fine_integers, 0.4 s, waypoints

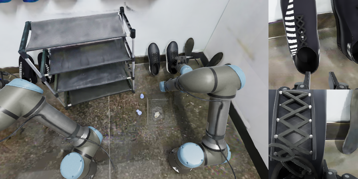R 740 -450 117, 81 -14 -57, -9 -99 12, 13. L 611 822 171, 68 -6 -73, -15 -99 -6, 33. Camera -111 -9 1007, 57 -4 -82, -8 -100 -1
74046,-45046,11697,26586,-385,13802,1268,61056,82186,17066,29111,-2608,11464,3296

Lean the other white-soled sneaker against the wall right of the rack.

75466,-45091,10643,26508,-684,14271,0,61056,82184,17074,29116,-2605,11458,3280
